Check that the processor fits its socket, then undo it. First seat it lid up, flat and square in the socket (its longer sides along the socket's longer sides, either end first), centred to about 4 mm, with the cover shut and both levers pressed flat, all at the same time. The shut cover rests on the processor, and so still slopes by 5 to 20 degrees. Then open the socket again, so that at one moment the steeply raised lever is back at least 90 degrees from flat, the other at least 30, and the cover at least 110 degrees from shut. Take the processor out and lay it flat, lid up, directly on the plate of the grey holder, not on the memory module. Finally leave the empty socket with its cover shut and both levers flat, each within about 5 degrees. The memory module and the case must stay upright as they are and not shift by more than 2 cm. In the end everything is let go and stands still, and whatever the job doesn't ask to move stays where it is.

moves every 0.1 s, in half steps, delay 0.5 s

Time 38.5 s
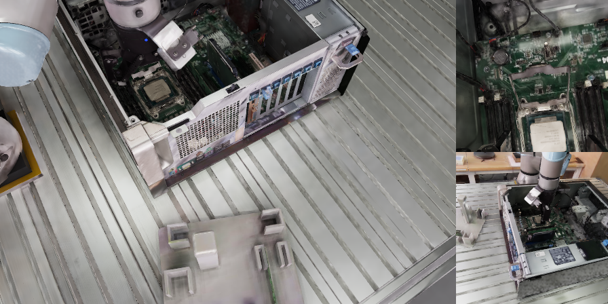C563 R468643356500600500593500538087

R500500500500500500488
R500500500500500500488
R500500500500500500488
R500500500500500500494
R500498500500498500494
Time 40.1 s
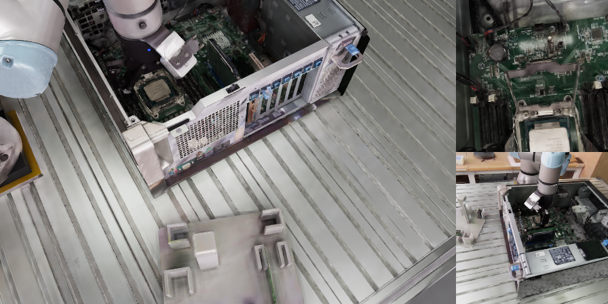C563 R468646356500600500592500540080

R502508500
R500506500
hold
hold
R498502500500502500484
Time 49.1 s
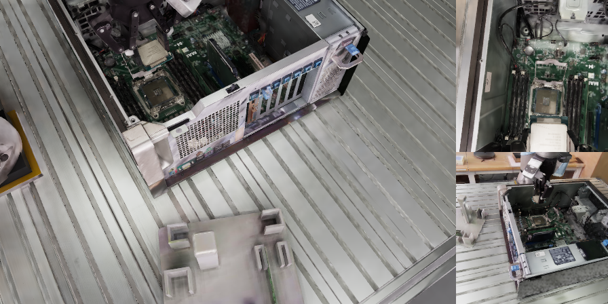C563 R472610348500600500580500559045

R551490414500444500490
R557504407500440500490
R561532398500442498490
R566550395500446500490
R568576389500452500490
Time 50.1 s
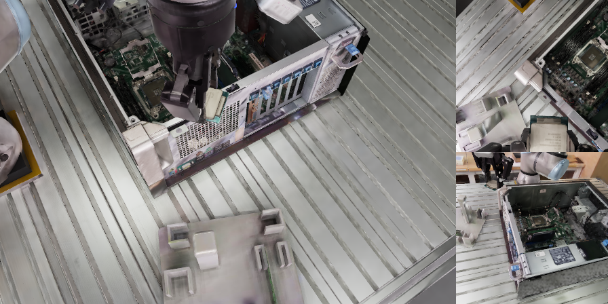C563 R497596308500600500519500598045

R514516477500492500490
R507506489
hold
hold
hold
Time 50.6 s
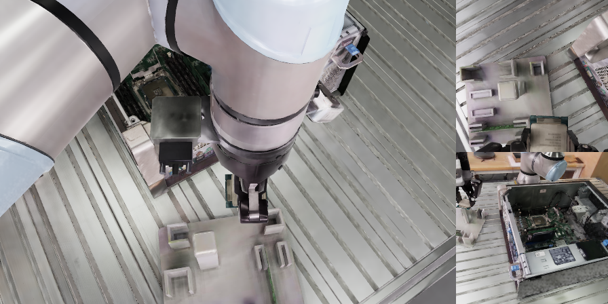C563 R508611290500600500496500600045

R498520500
R494540500
R489574501
R487592503
R491606502
R496606501
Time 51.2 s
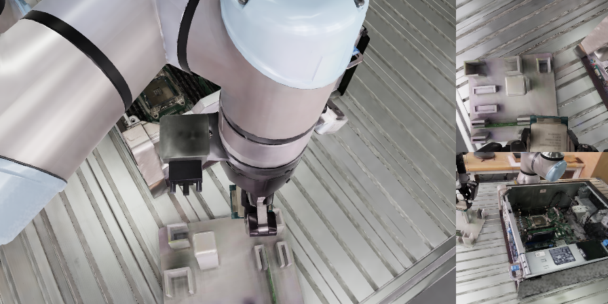C563 R509612289500600500494500600045

R498598500
R498592500
R498568500
R498550501
R498528501
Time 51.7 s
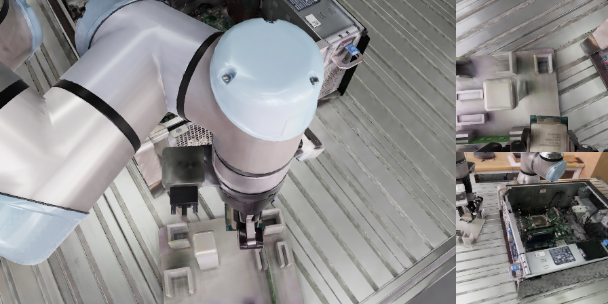C563 R507632289500600500494500600045

R500524502
R500518500
R500520500
R500512500
R500506500
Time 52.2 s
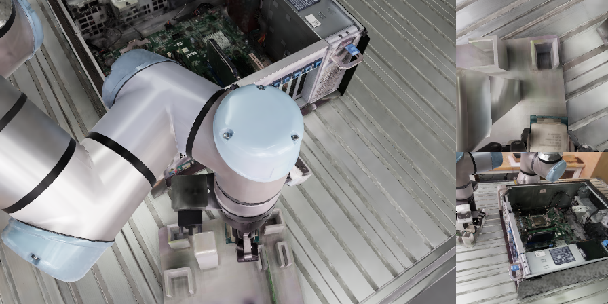C563 R507646289500600500494500600045

R498500501500500500514
R498500501500500500505
R500500500500500500505
hold
hold
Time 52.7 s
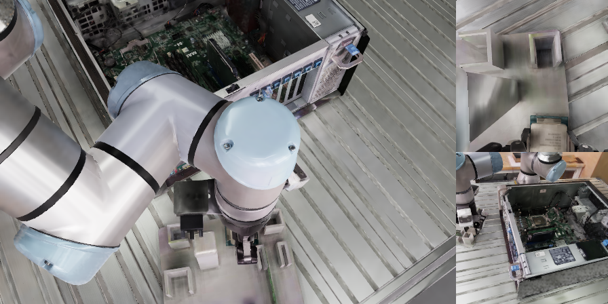C563 R507649289500600500494500600045

hold
hold
R500480500
R500458500
R500418500
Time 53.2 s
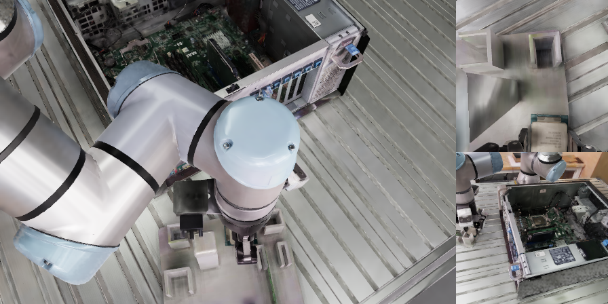C563 R507649289500600500494500600050

R502398500
R499374506498502500500
R497366512498504500500
R484354529498510500500
R477350542500512498500
R467358556500516498500
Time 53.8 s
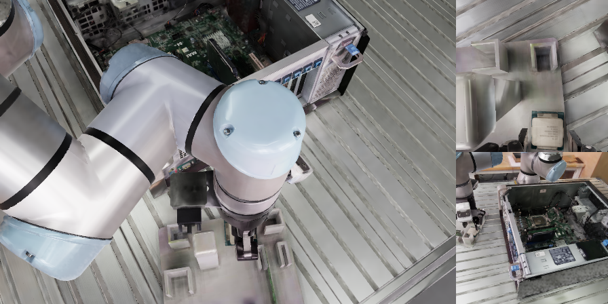C563 R507638289500600501494499600050

R469370558500516498500
R462398569500522500500
R458416576500524500500
R447444592500532500500
R443456601498536500500
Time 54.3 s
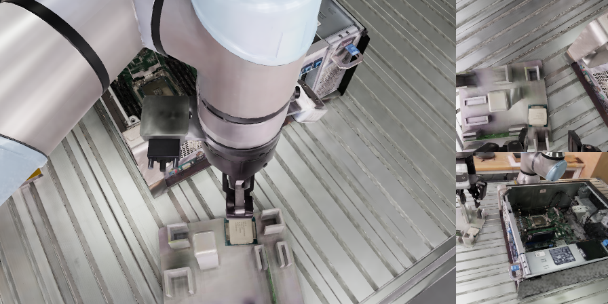C563 R503606296500600500501500600050

R429480622500546500500
R419492636500550500500
R412500649500556500500
R410500650500556500500
R416504642500554500500
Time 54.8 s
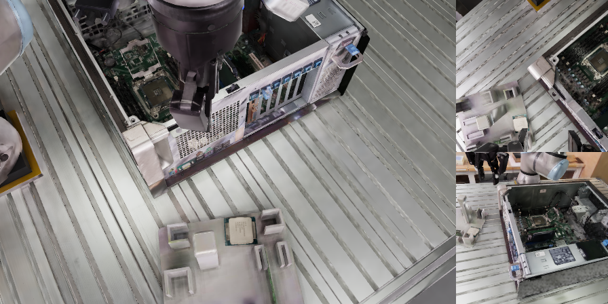C563 R492588314500600500523500597050

R421508630500550500500
R434524611500542500500
R439536600500536500500
R450564582500528500500
R456580575500524500500
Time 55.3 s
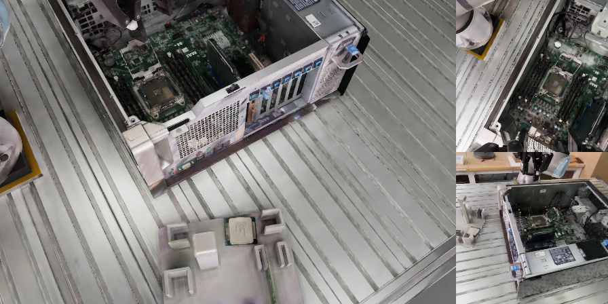C563 R473587346500600500561500579050

R460610566500518500500
R463626563500518500500
R469630550500512500500
R476618537500510500500
R486588521
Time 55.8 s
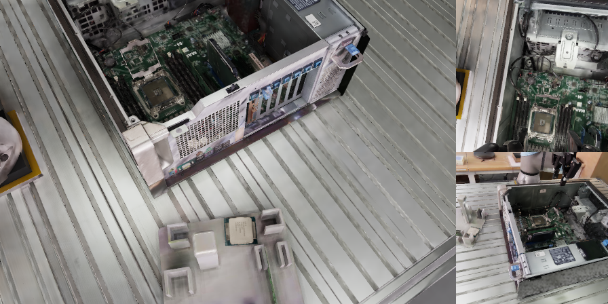C563 R461597368500600500580500560050

R491566512
R497532505
R497514503
hold
hold
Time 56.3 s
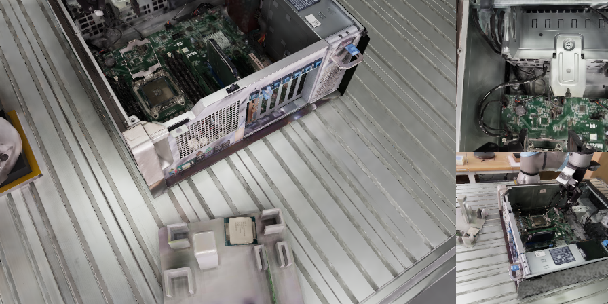C563 R454624379500600500586500552050

hold
R500508500
R500518498
R500526498
R500526498
R501520494
R504516491
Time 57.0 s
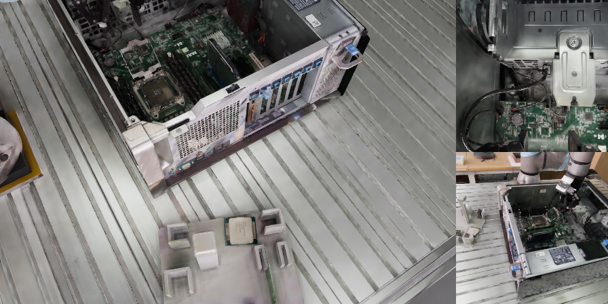C563 R454628379500600500586500552050

R508510486
R508506484
R515500473
R522496462
R529496450
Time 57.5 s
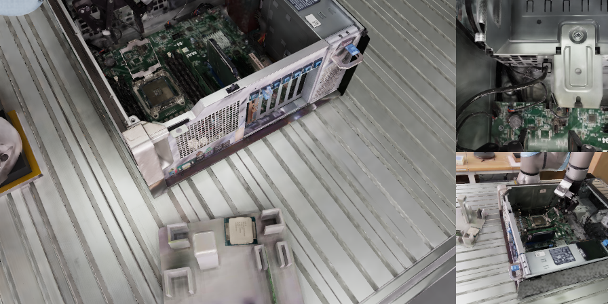C563 R454633378500600500586500552050

R531496442
R531498444
R528500449
R523500458
R523500460
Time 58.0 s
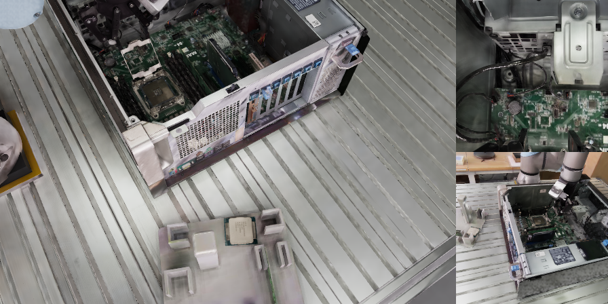C563 R459633372500600500586500552050

R512500476
R507500489
hold
hold
R508484486500500500516
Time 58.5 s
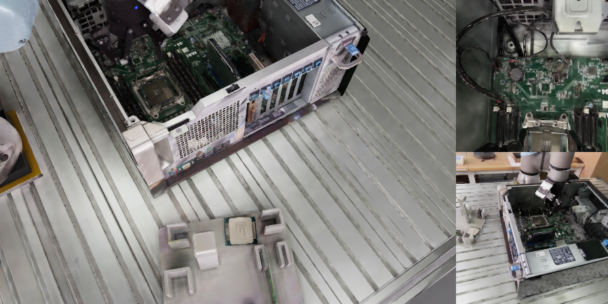C563 R465633361500600500586500552050

R515468473500500500516
R528448454500500500516
R534442447
R542452434
R543470430
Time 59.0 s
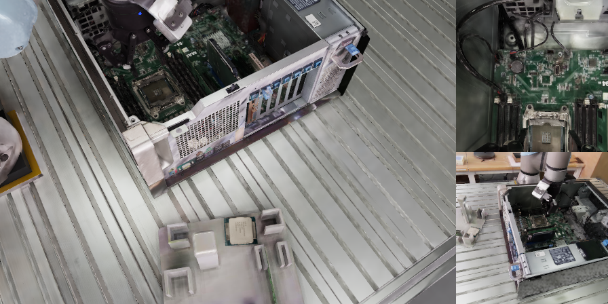C563 R466632360500600500586500552050

R541492430
R540500432
R529510452
R518514470
R504528491
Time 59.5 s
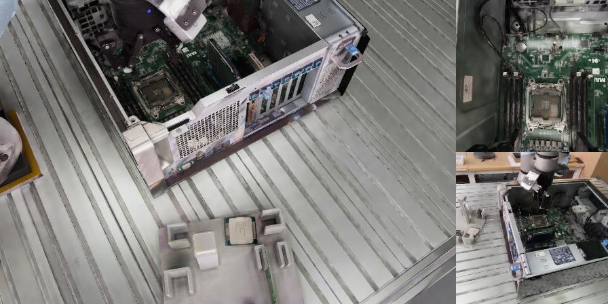C563 R473622347500600500586500552066

R499538498
R497544503
R497544503
R493532511
R490520516
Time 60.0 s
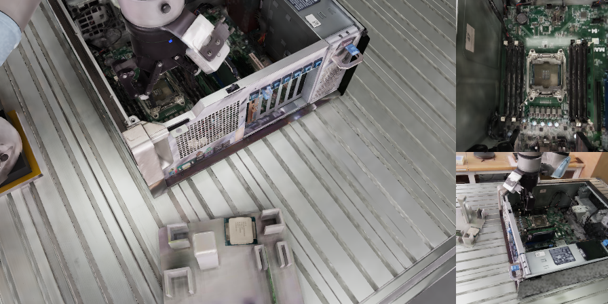C563 R479624337500600500586500552066

R479506534
R472504544
R462508558
R461518562
R464528559
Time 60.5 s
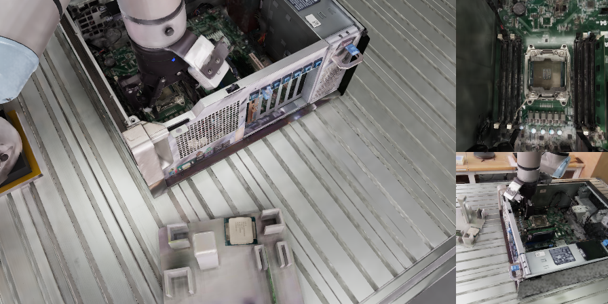C563 R478632339500600500586500552066

R469534550
R479540532
R487544517
R497538505
R498528501
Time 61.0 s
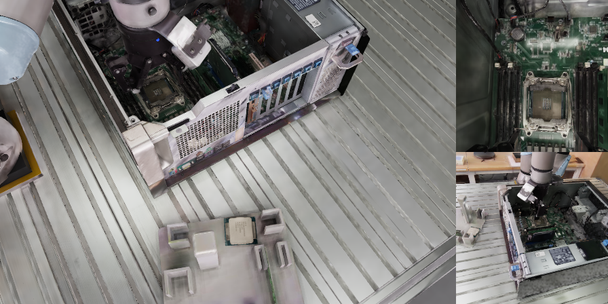C563 R471635351500600500586500552066

R498518501
R498516501
R498510501
R500504500
hold
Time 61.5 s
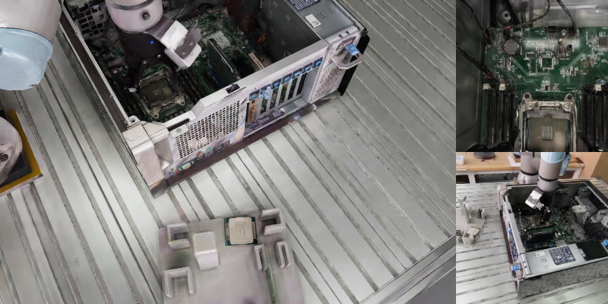C563 R469643355500600500586500552066

hold
hold
R498480500
R500460500
R506434491
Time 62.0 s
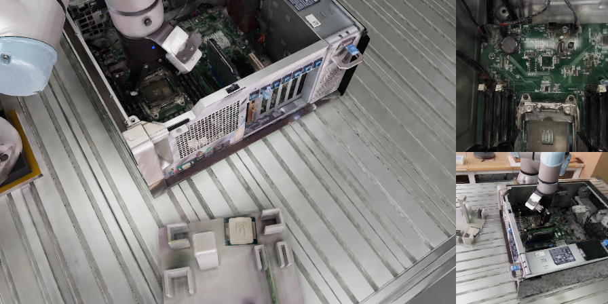C563 R468645355500600500586500552066

R513426483
R521420466500500498521
R527422458500500498521
R525436461500500500520
R518452470500500500508
R508476486
R504490493
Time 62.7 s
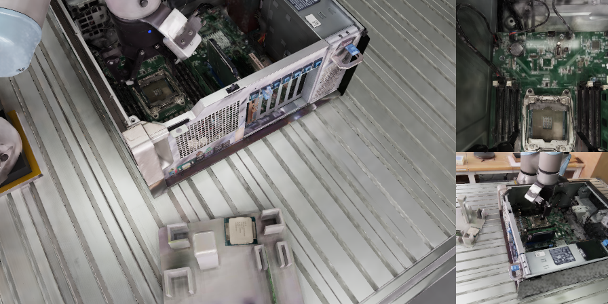C563 R470632353500600500586500552066

hold
hold
hold
hold
hold
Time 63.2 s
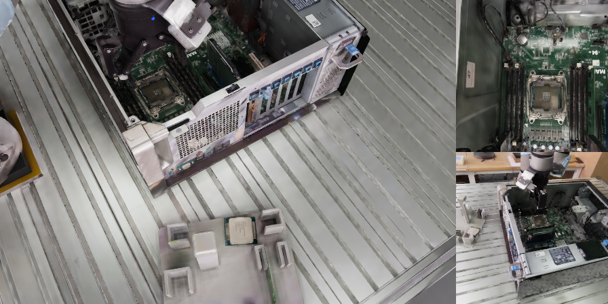C563 R473622347500600500586500552087

hold
hold
hold
hold
hold
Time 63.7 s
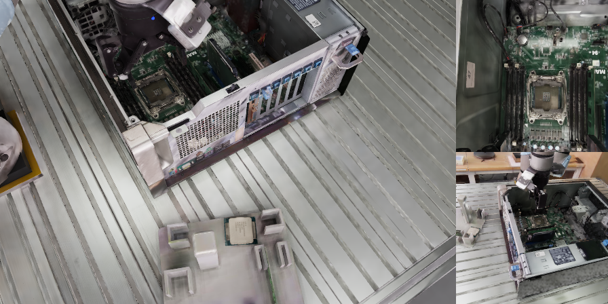C563 R473622347500600500586500552087

hold
hold
hold
hold
hold
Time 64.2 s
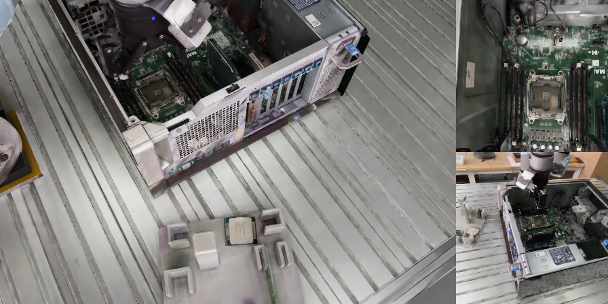C563 R473622347500600500586500552087

done
